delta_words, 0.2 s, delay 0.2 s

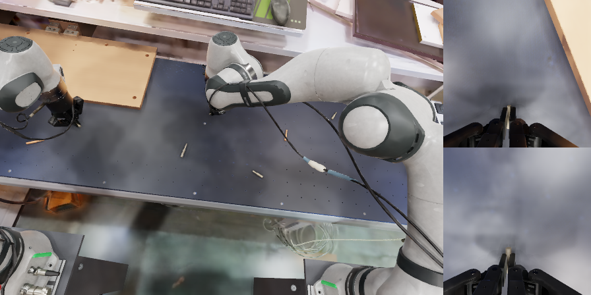R 60 825 571, 0 100 0, 42 0 -91, 7. L -431 825 485, 0 100 1, 52 -1 86, 7. Camera 838, 10 89 45, 99 -11 0

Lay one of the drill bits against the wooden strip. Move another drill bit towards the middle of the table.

R up 13 close 7 L up 13 near 1 close 7
